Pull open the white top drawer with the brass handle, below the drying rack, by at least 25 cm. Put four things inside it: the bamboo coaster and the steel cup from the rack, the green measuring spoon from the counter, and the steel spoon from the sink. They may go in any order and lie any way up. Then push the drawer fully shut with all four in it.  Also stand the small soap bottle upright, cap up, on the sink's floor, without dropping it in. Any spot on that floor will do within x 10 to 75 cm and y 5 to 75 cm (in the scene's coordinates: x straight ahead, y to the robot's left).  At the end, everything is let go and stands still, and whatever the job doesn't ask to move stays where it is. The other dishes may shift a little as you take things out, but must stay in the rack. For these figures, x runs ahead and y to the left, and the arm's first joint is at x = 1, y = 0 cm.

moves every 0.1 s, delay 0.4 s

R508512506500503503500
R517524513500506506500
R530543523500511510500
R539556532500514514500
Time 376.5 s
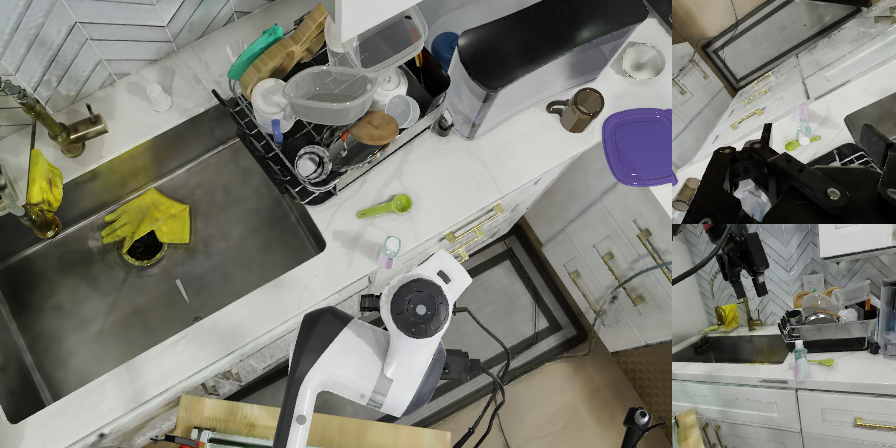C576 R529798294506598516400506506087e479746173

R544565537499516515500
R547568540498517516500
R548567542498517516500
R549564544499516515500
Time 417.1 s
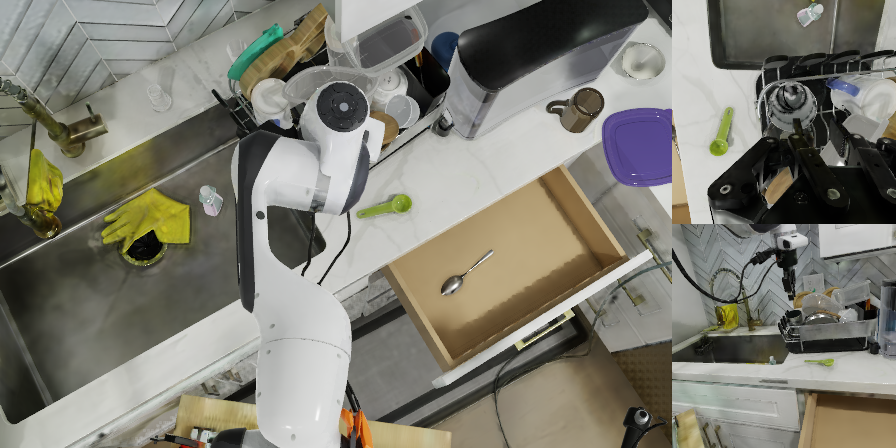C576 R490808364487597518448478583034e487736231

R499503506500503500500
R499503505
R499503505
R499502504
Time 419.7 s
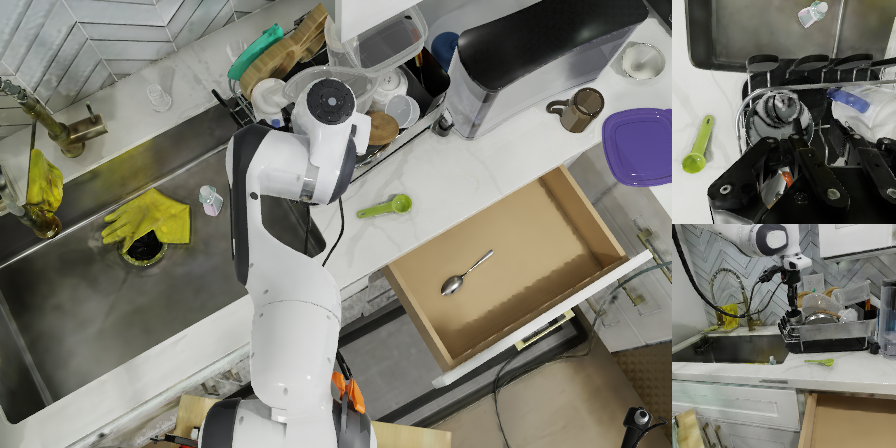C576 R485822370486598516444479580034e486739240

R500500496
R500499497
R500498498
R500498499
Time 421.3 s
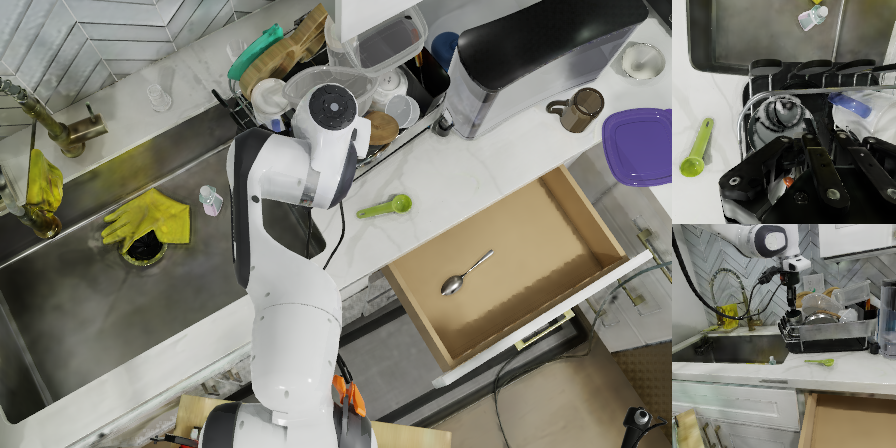C576 R485823369485597516443478579009e486738239

R507454492
R509441488
R515437479498501499496
R521438472496501498496
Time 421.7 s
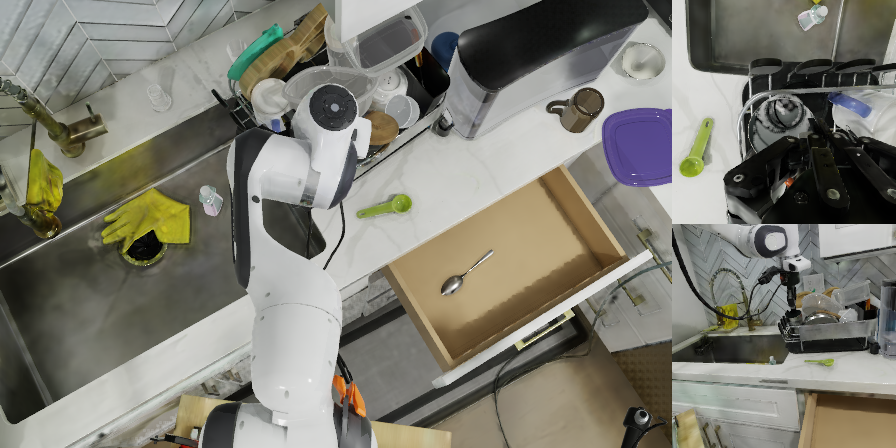C576 R485823369485597517443477579004e486738239

R533461455493502495496
R542483441491503492496
R549505430489504490496
R550520423489505490496
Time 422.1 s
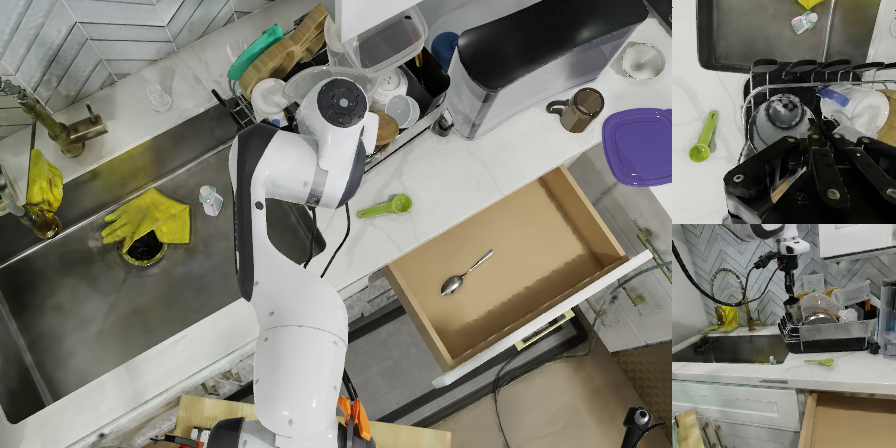C576 R487808366482597519443475578004e487737233

R552531423489506491496
R554536426490505492496
R557543434491505493496
R559547442493504493496
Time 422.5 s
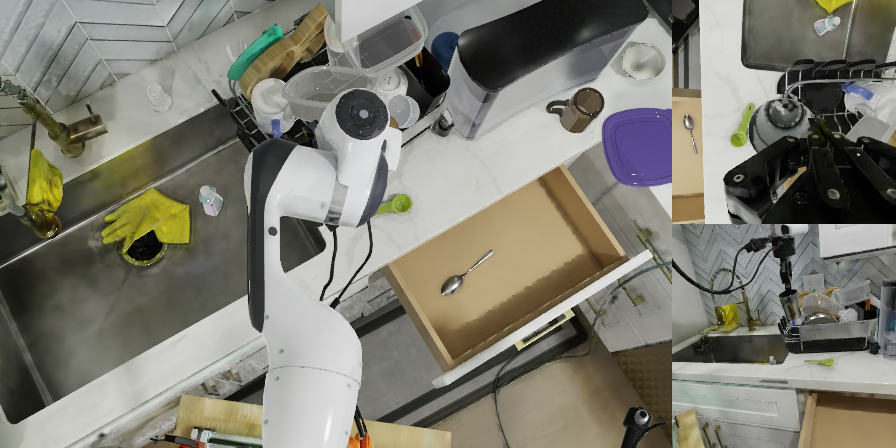C576 R499803349489599511442485580004e489735222

R561553454495502494496
R562556463496501494496
R563558469496501494496
R564559472496501494496
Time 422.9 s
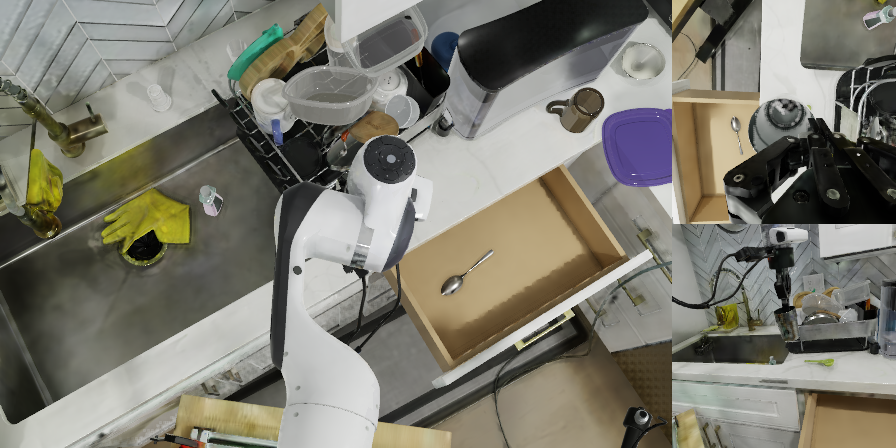C576 R513813331494600503446495584004e490735213

R565560475496500494496
R566561476495500494496
R562563478495500494496
R559565480495500494496
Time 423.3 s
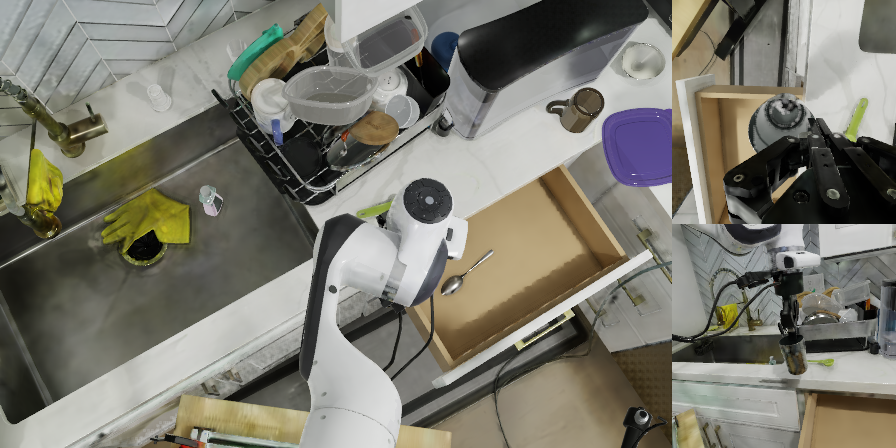C576 R530831319497600499448500585004e491735211

R548569486495499495496
R539572490496499495496
R526574496496499496496
R517575500497500498496
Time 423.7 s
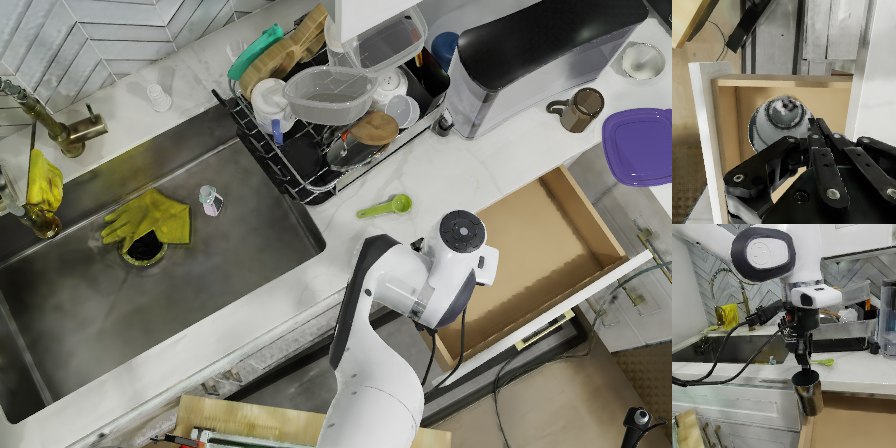C576 R547849311500600496449503586004e494735218

R513570502
R512564503
R510550505
R509537506
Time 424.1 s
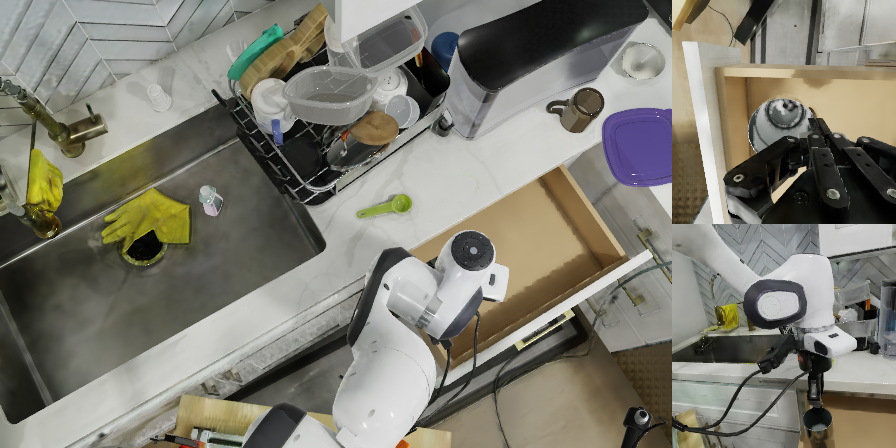C576 R556871307503600494449507586004e497738232

R509526507
R509518508
R510510508
R510505508
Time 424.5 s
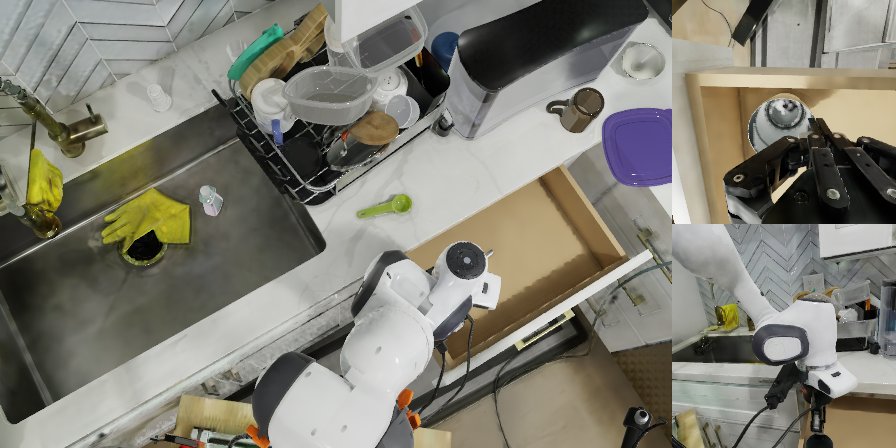C576 R557890306503600492450508586004e499743247

R509501509
R509500509
R508500508
R507501507
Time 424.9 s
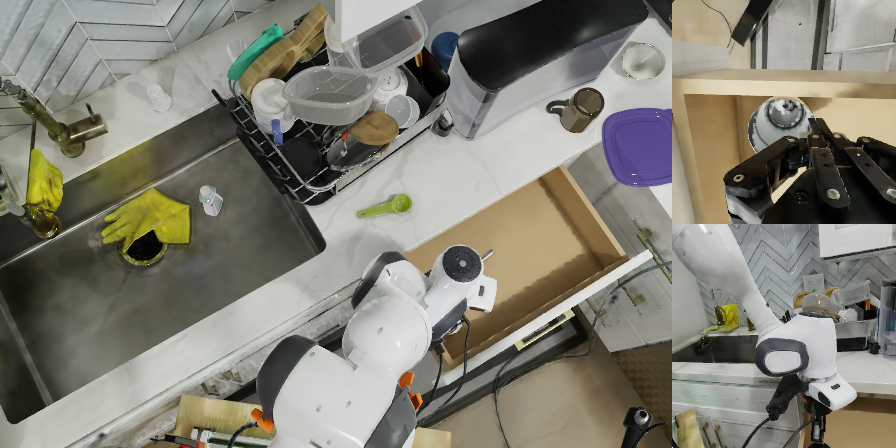C576 R557895306503600492450509586004e500746253

R504501504
R502501502
hold
hold
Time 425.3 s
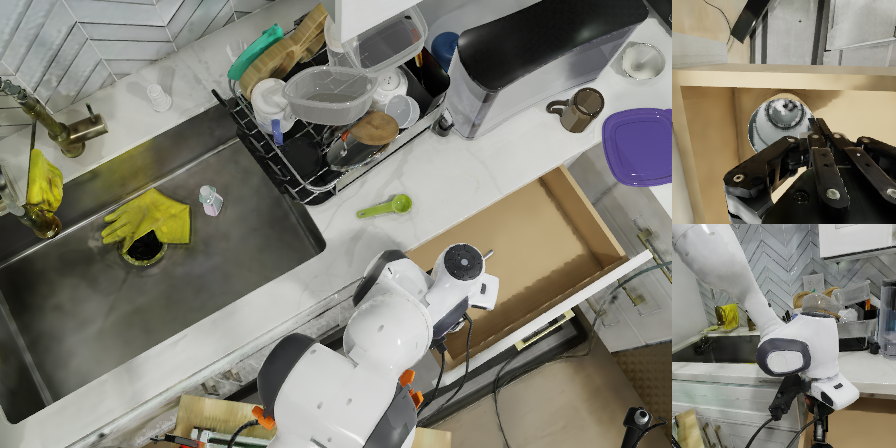C576 R558895307504600492450509586004e501746253

R498500498
R498500498
R498500498
R498500498
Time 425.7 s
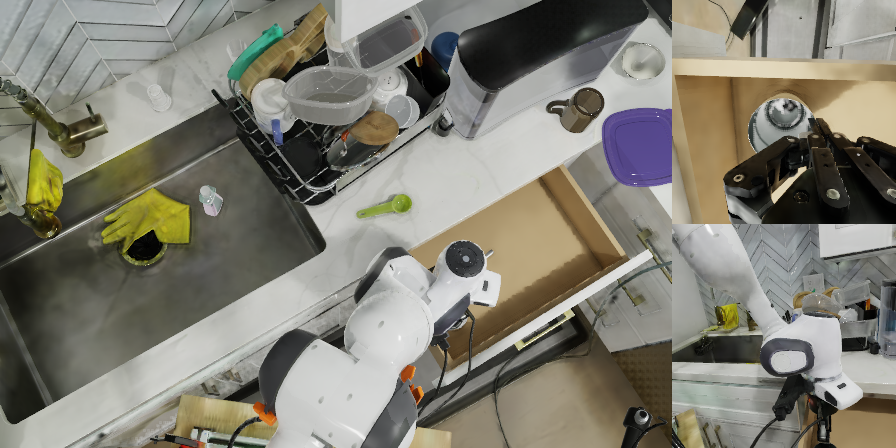C576 R559896308505600492449509586004e501747255

R498500498
R498500498
R498500498
R498498498500500500519
R498497498500500500519
R499480498500500500518
R499464499500500500509
R499441501502500499500
R499423502503501498500
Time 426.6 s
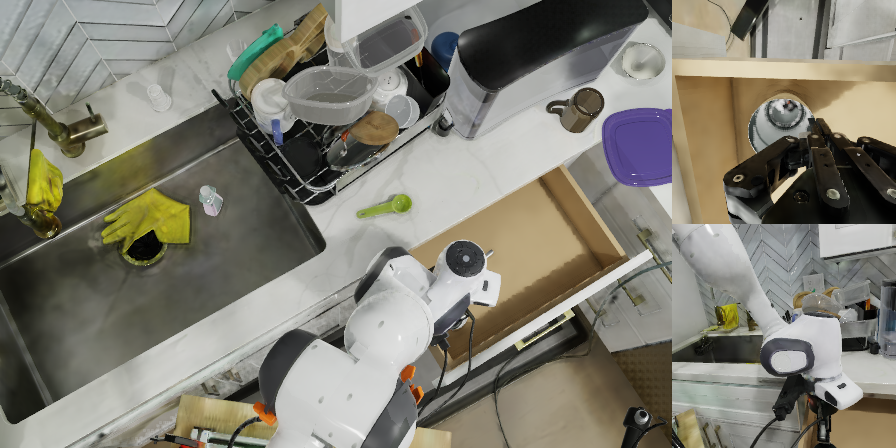C576 R559896308504600492449509586009e501747254

R491413507507505497500
R483410510511509497500
R472416516516514496500
R463424519520518496500
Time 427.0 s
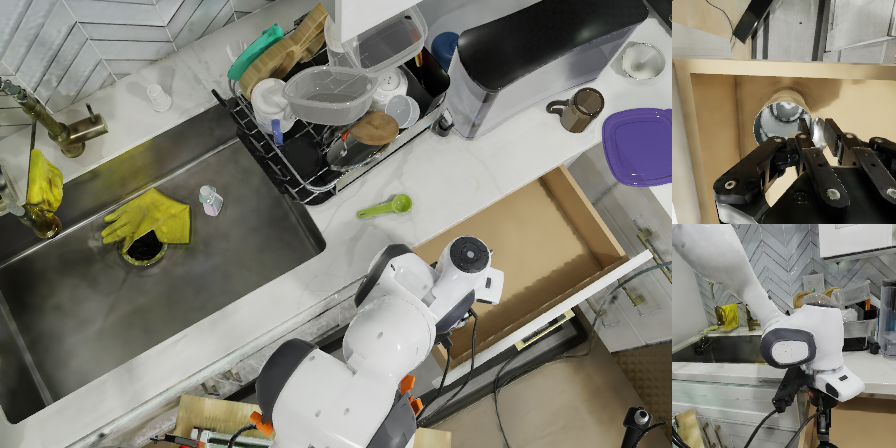C576 R559888309503600491449509585023e500744249

R456432520522520496500
R454437523524521495500
R455440525526521494500
R457441525527521494500
